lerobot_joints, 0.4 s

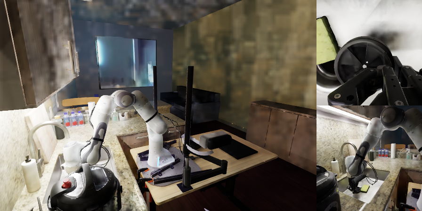R joints -1 33 6 -120 -7 154 17, 569 58 54, -1 0 -100, 10 99 0, 9. Camera 448 1038 834, -40 -89 -24, -91 41 0
{"j1.pos": -0.5, "j2.pos": 33.4, "j3.pos": 6.0, "j4.pos": -120.4, "j5.pos": -7.0, "j6.pos": 154.4, "j7.pos": 17.4, "grip.pos": 10}

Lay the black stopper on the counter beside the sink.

{"j1.pos": -1.8, "j2.pos": 26.6, "j3.pos": 5.6, "j4.pos": -125.4, "j5.pos": -6.2, "j6.pos": 153.5, "j7.pos": 18.2, "grip.pos": 0}
